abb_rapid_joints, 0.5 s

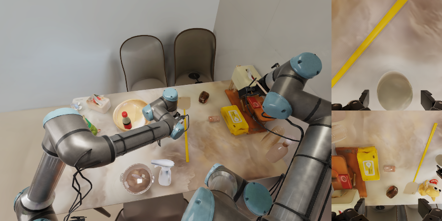R joints 45 -127 110 -94 -71 -40, 370 -480 431, 47 0 -88, 2 100 1, 88. L joints 30 -49 74 -116 -90 -90, 486 -146 67, 0 0 -100, -50 86 0, 84. Camera -121 -24 1020, 62 -10 -78, -16 -99 0
T_ROB_R: MoveAbsJ [44.6,-126.6,110.3,-94.0,-70.8,-40.3], vmax, fine, tool0;
T_ROB_R: g_MoveTo 87.6;
T_ROB_L: MoveAbsJ [30.4,-48.9,74.4,-115.5,-90.0,-89.7], vmax, fine, tool0;
T_ROB_L: g_MoveTo 84.1;

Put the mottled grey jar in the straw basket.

T_ROB_L: MoveAbsJ [30.3,-47.9,75.4,-117.6,-90.1,-89.8], vmax, fine, tool0;
T_ROB_L: g_MoveTo 43.3;
